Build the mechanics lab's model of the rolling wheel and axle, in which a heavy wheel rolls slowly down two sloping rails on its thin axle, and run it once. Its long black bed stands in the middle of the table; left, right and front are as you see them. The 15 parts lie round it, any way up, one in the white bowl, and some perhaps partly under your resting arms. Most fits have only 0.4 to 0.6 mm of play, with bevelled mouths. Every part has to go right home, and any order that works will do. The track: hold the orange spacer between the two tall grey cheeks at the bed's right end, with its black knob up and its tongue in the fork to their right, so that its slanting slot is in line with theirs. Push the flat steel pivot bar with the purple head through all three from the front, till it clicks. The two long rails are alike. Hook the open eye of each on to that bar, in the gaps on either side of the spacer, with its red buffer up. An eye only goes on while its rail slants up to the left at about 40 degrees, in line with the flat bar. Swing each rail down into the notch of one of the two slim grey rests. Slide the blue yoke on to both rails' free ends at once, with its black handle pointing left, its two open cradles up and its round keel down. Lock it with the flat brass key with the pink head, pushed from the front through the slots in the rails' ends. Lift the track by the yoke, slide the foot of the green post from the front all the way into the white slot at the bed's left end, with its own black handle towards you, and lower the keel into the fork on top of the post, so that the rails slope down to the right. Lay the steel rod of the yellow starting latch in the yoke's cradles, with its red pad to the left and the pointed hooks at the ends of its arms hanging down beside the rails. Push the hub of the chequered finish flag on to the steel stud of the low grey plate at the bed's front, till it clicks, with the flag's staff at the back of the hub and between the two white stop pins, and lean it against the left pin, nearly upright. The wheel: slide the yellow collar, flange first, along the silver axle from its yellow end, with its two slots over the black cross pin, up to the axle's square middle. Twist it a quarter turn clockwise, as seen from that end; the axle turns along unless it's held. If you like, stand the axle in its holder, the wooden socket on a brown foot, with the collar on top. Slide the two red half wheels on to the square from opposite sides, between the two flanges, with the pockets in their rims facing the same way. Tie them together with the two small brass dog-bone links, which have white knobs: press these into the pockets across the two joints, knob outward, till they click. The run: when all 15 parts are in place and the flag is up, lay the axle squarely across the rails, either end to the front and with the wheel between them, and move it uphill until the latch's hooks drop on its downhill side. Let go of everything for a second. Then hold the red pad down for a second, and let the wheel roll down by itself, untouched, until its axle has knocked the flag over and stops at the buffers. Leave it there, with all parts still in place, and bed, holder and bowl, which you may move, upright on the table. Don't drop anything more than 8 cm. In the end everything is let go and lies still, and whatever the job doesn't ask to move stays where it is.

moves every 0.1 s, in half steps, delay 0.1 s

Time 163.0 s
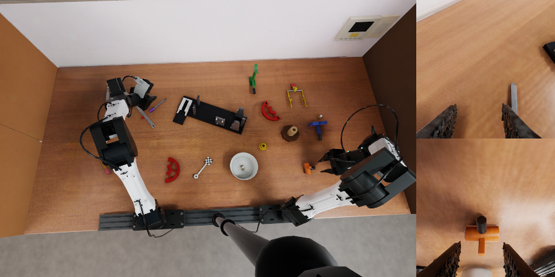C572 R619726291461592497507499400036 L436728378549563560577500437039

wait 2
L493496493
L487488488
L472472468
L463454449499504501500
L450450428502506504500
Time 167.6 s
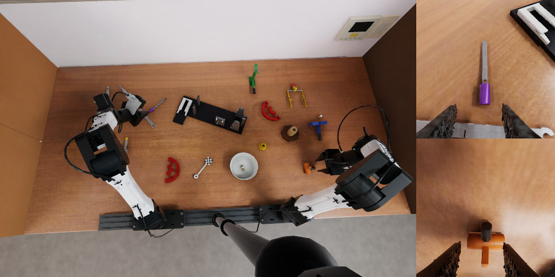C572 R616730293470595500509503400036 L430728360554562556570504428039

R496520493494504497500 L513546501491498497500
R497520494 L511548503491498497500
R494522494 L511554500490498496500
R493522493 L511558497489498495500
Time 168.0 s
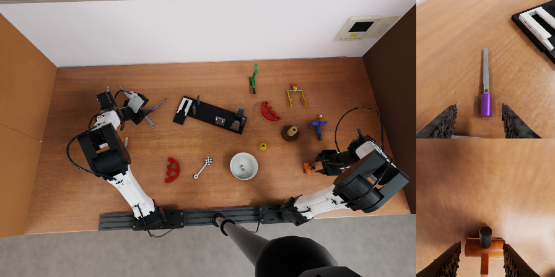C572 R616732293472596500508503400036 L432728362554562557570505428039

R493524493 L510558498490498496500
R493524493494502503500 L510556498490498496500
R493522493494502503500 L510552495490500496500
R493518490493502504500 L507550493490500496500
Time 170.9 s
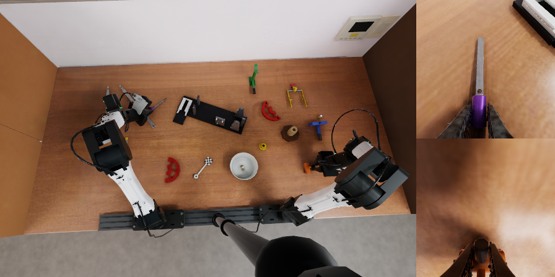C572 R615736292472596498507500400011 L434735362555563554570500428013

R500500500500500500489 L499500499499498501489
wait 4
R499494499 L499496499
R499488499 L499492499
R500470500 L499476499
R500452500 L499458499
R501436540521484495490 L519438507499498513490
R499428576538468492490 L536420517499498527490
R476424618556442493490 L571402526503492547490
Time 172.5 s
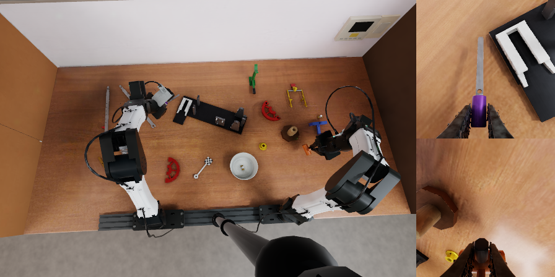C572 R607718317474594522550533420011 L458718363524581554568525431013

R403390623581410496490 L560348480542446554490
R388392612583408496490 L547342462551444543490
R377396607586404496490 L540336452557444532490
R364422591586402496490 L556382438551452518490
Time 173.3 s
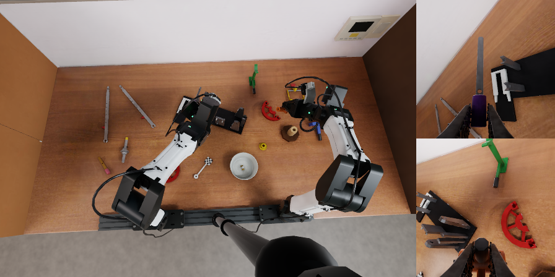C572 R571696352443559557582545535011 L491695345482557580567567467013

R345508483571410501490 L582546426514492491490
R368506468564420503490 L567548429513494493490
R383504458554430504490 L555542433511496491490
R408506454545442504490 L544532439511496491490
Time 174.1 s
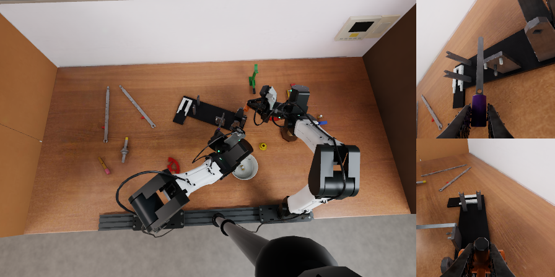C572 R539695350414531540542502591011 L513709323487551585567568470013

R474540470506482506490 L522518457510500493490
R482542475499488504490 L519514460510500493490
R487542476494490503490 L516514460508500494490
R488536478496490504490 L515514461508500494490
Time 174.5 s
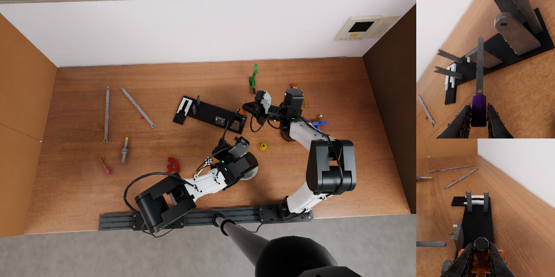C572 R536699348412530537538499592011 L517712315489548587567568470013

R490532479496492504490 L513512463510500493490
R492528479493492504490 L512512467510500493490
R492524479493492504490 L512512470510502493490
R494518480493492504490 L510508490508500494490
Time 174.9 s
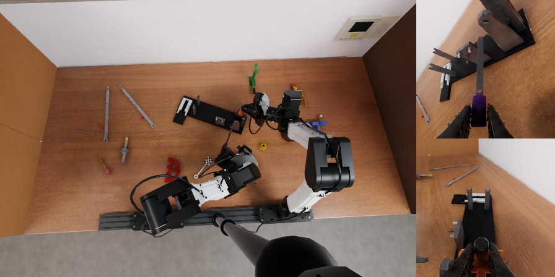C572 R535701348412529537538498593011 L519714310492545589567568471013

R492518479494492503490 L507506507504498496490
R494516480496492504490 L505502515
R494516480496492504490 L509496520
R494516480494492503490 L512490519504500496490
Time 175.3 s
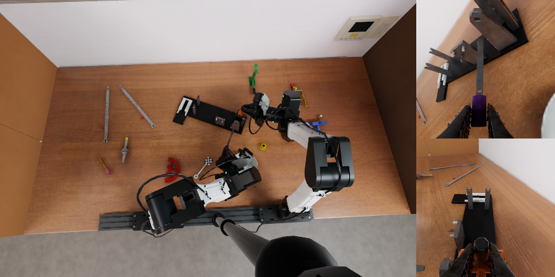C572 R535701349412529537538498593011 L520717309492544589567569472013

R492516479493494504490 L510488518504500496490
R495512482496494504490 L510488515503500494490
R495508487497496503490 L509488514503500494490
R497502494 L507488513503498494490
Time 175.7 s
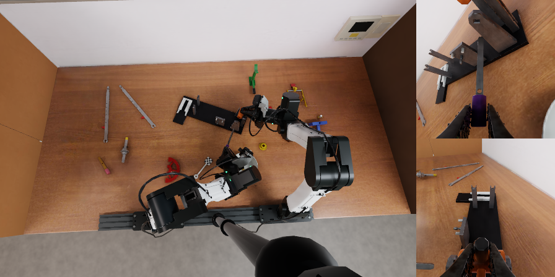C572 R535703346410529534535501594011 L521717310493544590567569472013

L509488511
L509488511
L507488510
L504492507
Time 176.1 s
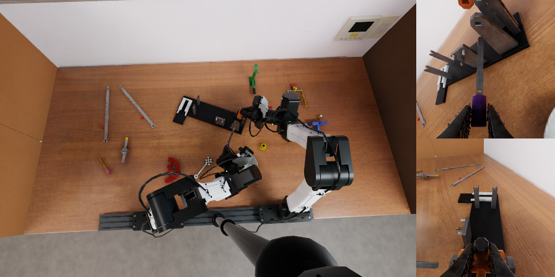C572 R534703346410528533535501594011 L521716311492543590568568473013

L504494504
L504496501
L504496501
hold
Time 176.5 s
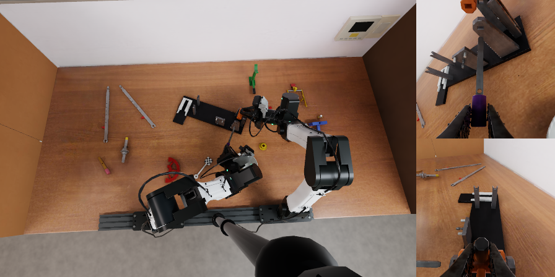C572 R534703346410528533535501594011 L521716312493543590568568473013

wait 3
L501500501
L503498506
L505498510
L506498514499500499490
L505502510
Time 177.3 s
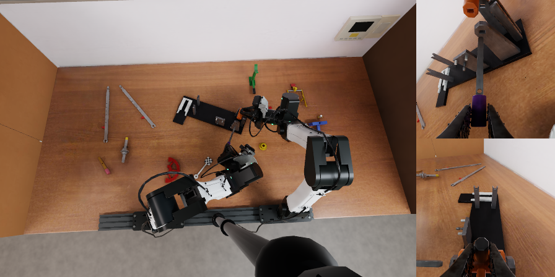C572 R534703346410528533535501594011 L522714313492542590569567474013

L506506506
L506508506
L506508506
L504506504
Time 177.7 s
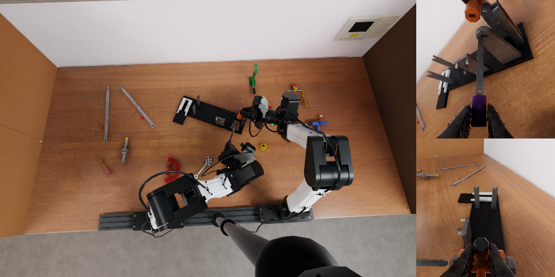C572 R534703346410528533535501594011 L523714314492542590569567474013

L504506501
L503508500
L501508499
L500508500
L500508500
L500508500
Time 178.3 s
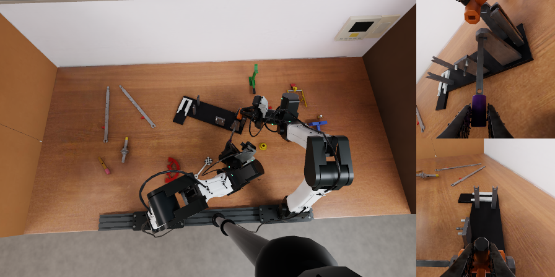C572 R534703346410528533535501594011 L523714315493543590569567474013

L501506499
hold
hold
hold
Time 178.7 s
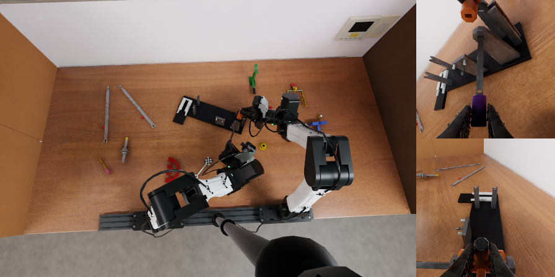C572 R534703346410528533535501594011 L523715315493543590569567473013

hold
L500500500
L500500503
L503500506
L503500508
L505498510
L506496511
L506496511
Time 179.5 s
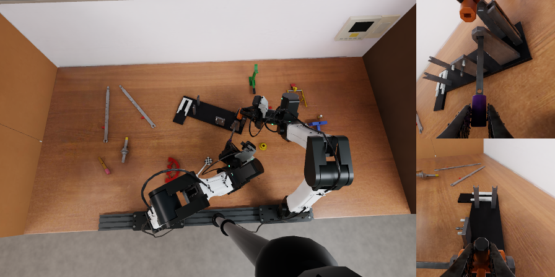C572 R534703346410528533535501594011 L523715316493544590569567473013

L505496510
L503498506
L504498504
L504498504
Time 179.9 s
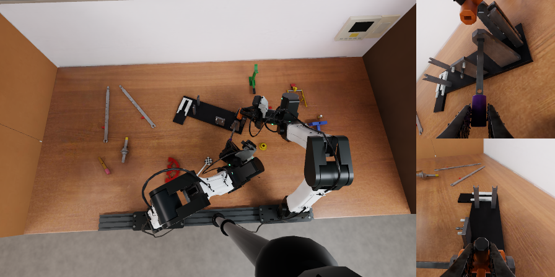C572 R534703346410528533535501594011 L524715316493543590569567473013

L504496504
L503498503
L503498503
L503498503
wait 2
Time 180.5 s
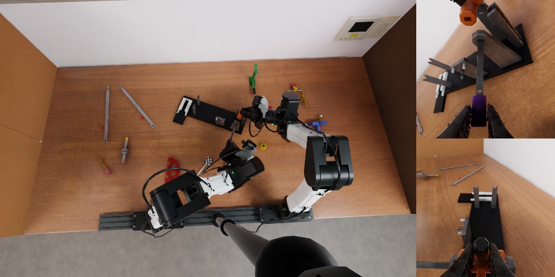C572 R534703346410528533535501594011 L524715317493543590569567473013

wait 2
R500502500
R499506501
R496512502
R496518502
R497524500
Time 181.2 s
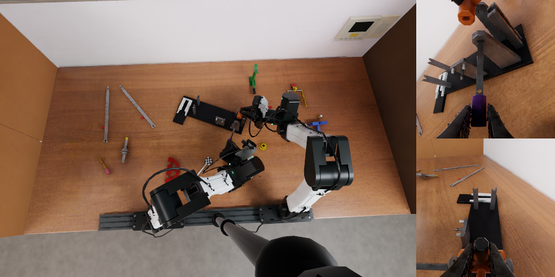C572 R534703346410527534535498594011 L524715317493544590569567473013

R500526500
R500522500
R500518500
R500516500
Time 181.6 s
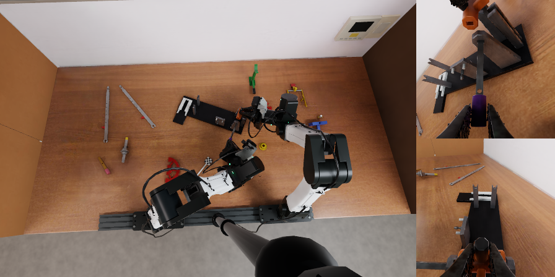C572 R534705346410528534535499594011 L524715317493544590569567473013

R499514499
R499514499
R499512499
R500512500
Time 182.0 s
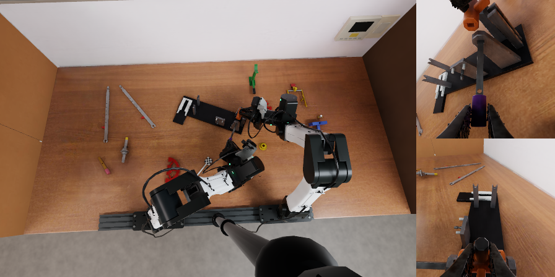C572 R534705346410528534535499594011 L524715317493544590569567473013

R500510500
R500506500
hold
hold
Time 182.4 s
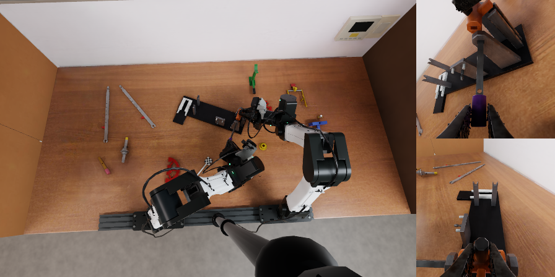C572 R534707346410528533535500594011 L524715317493544590569567473013

hold
R500504500
R500506500
R500508500497498500490
R501508499
R500508500
R500506500
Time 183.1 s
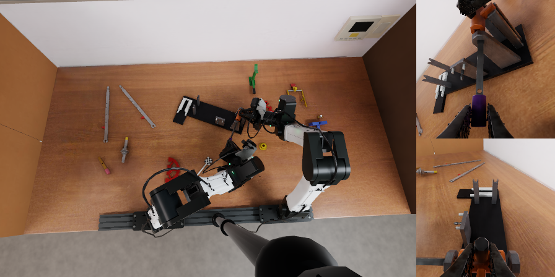C572 R534709346410529533535502594011 L524715317493544590569567473013

R500506500499498501490
R500504500
hold
hold
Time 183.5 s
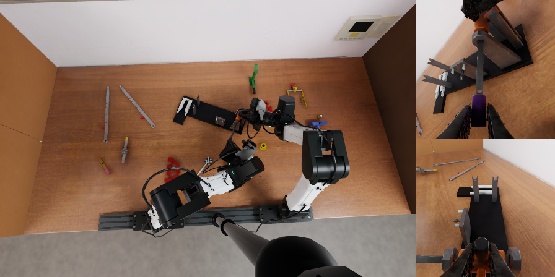C572 R534710346410530533536503593011 L524715317493544590569567473013

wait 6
R499496499
R499496499
R499496499
hold
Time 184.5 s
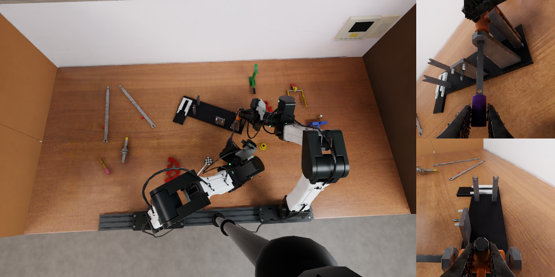C572 R534710346410529533535503594011 L524715317493544590569567473013

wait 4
R500496500
R499494501
R497494500
R497494500
R499496501
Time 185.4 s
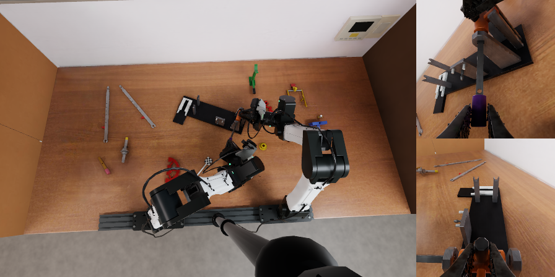C572 R534710346410529532534503594011 L524715317493544590569567473013

R499496501
R499496501
R499496501
R499496501
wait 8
L500500503
L502500507
L503500508
L505500513
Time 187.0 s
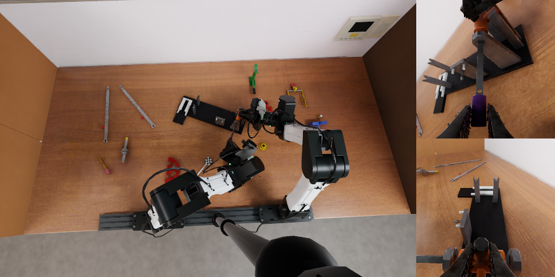C572 R534710346410529532534503594011 L524715317493543590569567473013

L506500514
L506500514
L506500514
L506500514
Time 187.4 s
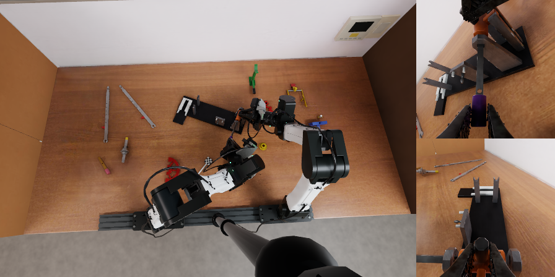C572 R534710346410529532534503594011 L525715319493543590569568473013

L507500515
L507500515
L506500514
L506500511
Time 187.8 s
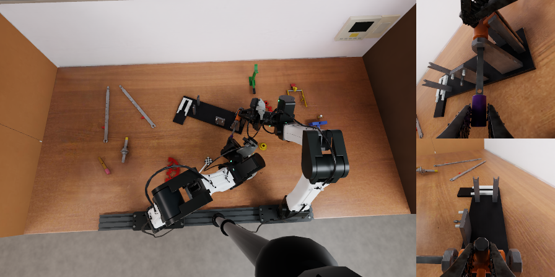C572 R534710346410529532535503594011 L525715320492543590569568473013

L503500508
L504500507
L503500506
L503500506
L503500506
L503500506
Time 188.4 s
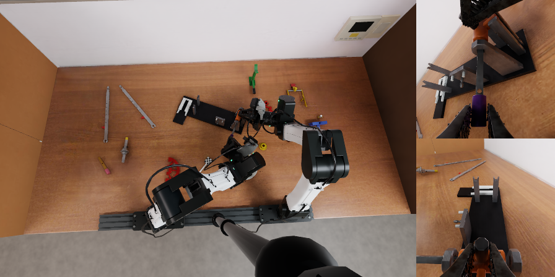C572 R534710346410529532535503594011 L525715321492543590569567473013

hold
hold
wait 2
R500498500500500500528
R500498500500500500528
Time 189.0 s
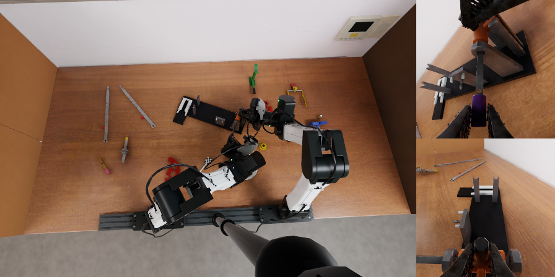C572 R533708346409528532534502594028 L526715321493544590569567473013

R500500500500500500519
R503514503
R504518504496504496500
R504518504496504496500
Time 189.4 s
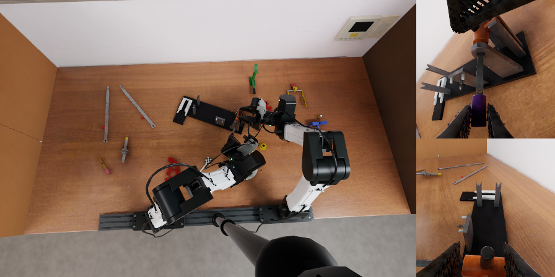C572 R533707345409527531533502595038 L526715322493544590569567473013

R503516506497504497500
R503514506
R503514506
R502514504
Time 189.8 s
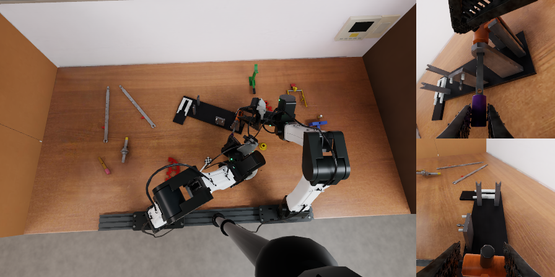C572 R533708346409528531533502594038 L526715322493544590569567473013

R500510503
R501504501
hold
hold
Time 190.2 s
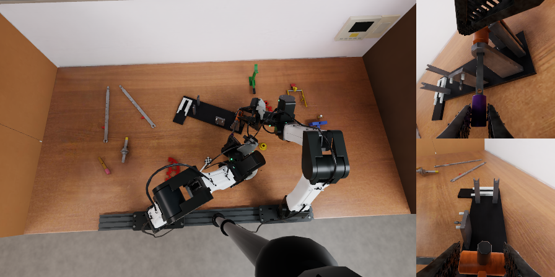C572 R533709346410529532534502594038 L526715322493544590569567473013

R507500498
R515498495
R531492488
R546484483
R542450502493504496500
R529412519486508495500
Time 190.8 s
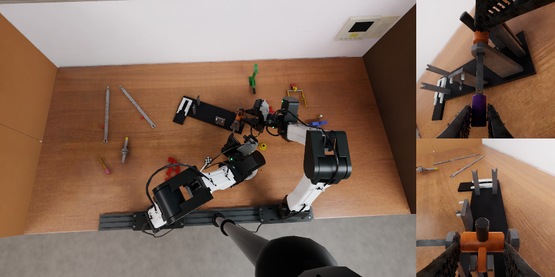C572 R540711344412535530538518591038 L526715322493544590569567473013

R502364541478516488500
R487346548468526481500
R480394547448544473500
R473450540434556468500
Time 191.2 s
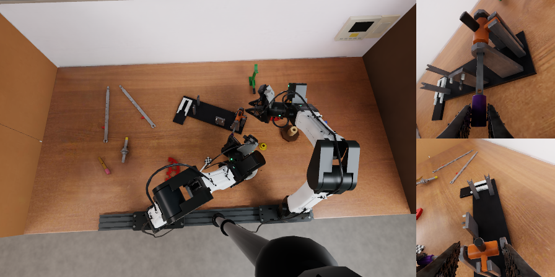C572 R539693350418548530548531582038 L526715322493544590569567473013

R482512533423570462500
R495546534424578458500
R505562530432582455500
R511560524442582453500
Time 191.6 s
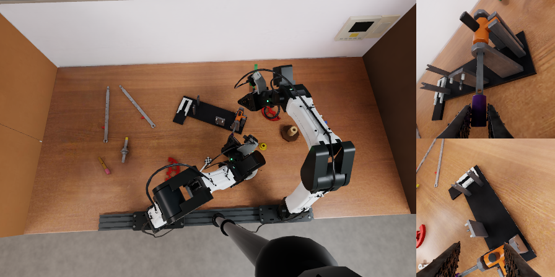C572 R534697353440576526577545546038 L526715322493544590569567473013

R516542518458578454500
R519528518469574457500
R523522511479568458500
R523520508486564459500
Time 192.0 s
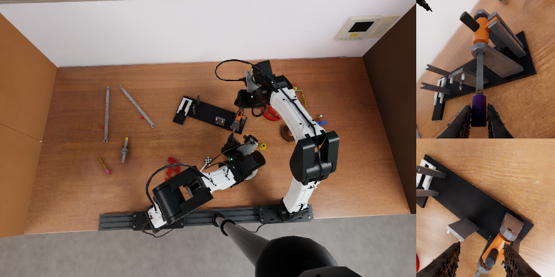C572 R534703353469592523595531507038 L526715322493544590569567473013

R523518502492558462500
R523516502496554463500
R524512501499548466500
R521510501502544469500
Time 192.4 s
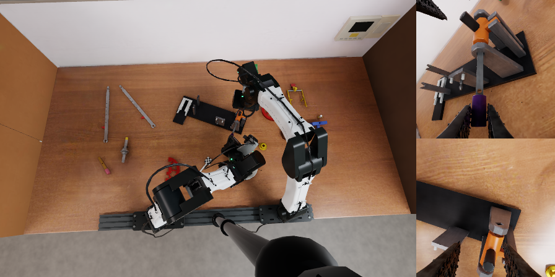C572 R535707352491597522597513482038 L526715322493544590569567473013

R521514504506536473500
R519518507508528477500
R520522508505520483500
R520528511503512489500
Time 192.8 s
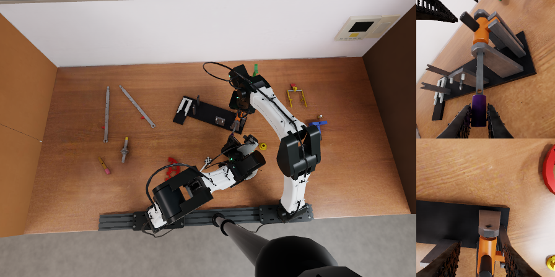C572 R536710353505597524594503467038 L526715322493544590569567473013

R516528507500508492500
R516528501498504493500
R514522497498502493500
R514520494498502493500
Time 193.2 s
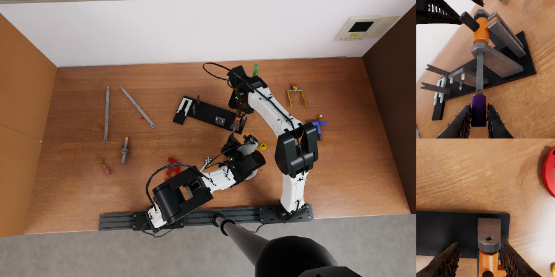C572 R536712355506597526594503466038 L526715322493544590569567473013

R514518491496500493500
R514516491496500493500
R511514491496500493500
R511514491496500493500
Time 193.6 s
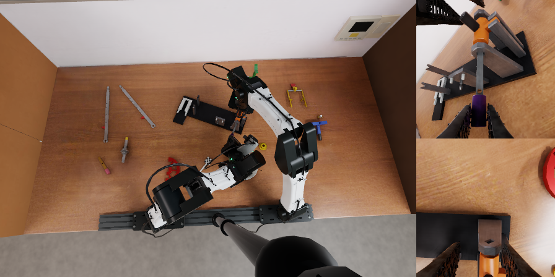C572 R536713355506596526594503466038 L526715322493544590569567473013

R511512491497500494500
R508510491
R504504496
hold
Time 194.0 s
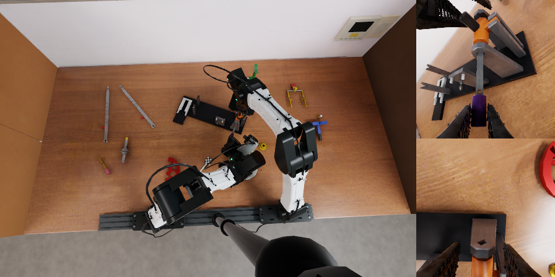C572 R538715353509597524594500465038 L526715322493544590569567473013

R500496503
R499496501
R499496501
R499496501
hold
R499496501
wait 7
R499498501500500500462
R499498501500500500462
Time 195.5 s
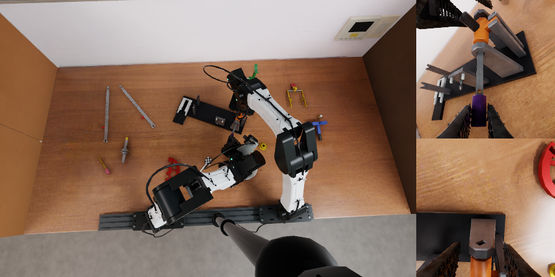C572 R538715353509597524594500465023 L526715322493544590569567473012

R499498501500500500478
R499498501500500500477
R500498500500500500477
R500496503
R500498503
R499498501
R499496501
R500496503
R499496504
R499496504
R499496504
L501502501
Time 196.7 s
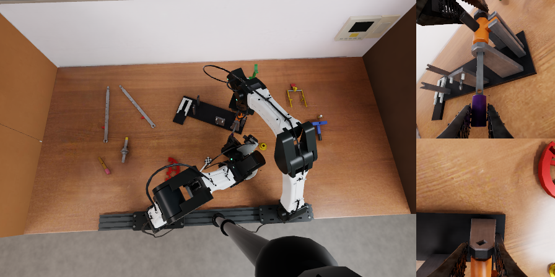C572 R538715353509597524594500465023 L526715322493544590569567473012

L502502504
L505502510
L507502515
L510502521
L513502527
L515500531
L516500535
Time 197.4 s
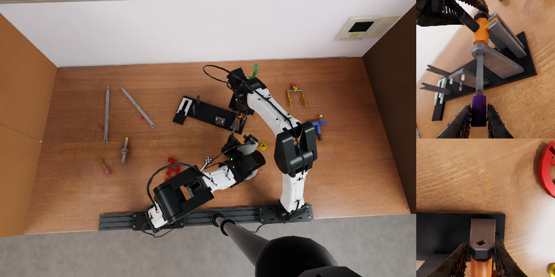C572 R538715353509597523594500465023 L526715322493543590569567474013

L518500536
L519500541
L520500543
L521500548
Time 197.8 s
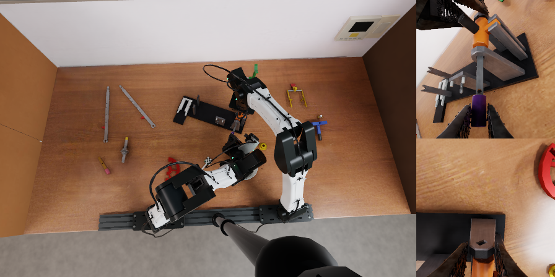C572 R538715354509597524594500466023 L527715324491542590568569474013

R500498497 L523498549
R501498496 L523498552497502494490
R500498494 L523498552497502494490
R500498494 L520500546497502494490
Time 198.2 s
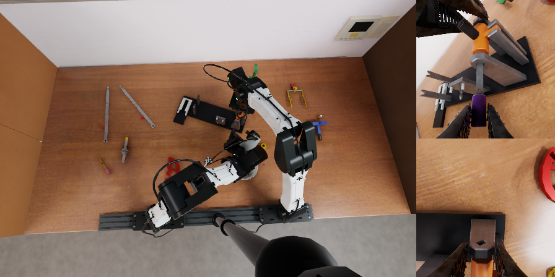C572 R538715355509597524594500467023 L528715328492542590568568474013

R501498496 L514500535
R501498496 L515498534
R501498496 L515498536
R501498496 L514500535
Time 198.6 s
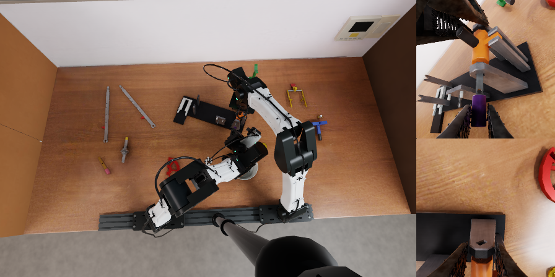C572 R538715355509597524594500467023 L529715330492543590569568474013

R501498496 L514500532
R501498496 L514498532
R501498496 L514498529
R501500496 L513498527
